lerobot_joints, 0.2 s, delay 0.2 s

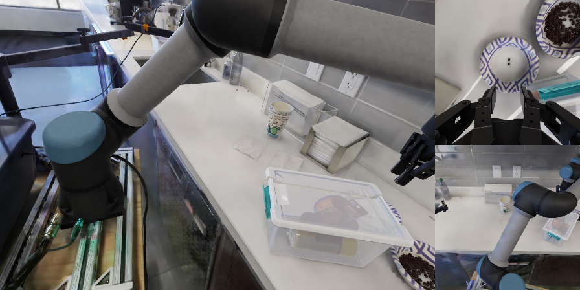R joints -214 -48 52 -86 -88 11, 695 -299 167, -10 10 -99, -71 -71 0, 35. Camera 87 -486 478, 39 73 -57, 91 -39 12
{"j1.pos": -213.9, "j2.pos": -47.6, "j3.pos": 52.0, "j4.pos": -86.5, "j5.pos": -88.5, "j6.pos": 11.1, "grip.pos": 41}

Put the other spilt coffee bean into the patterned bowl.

{"done": true}
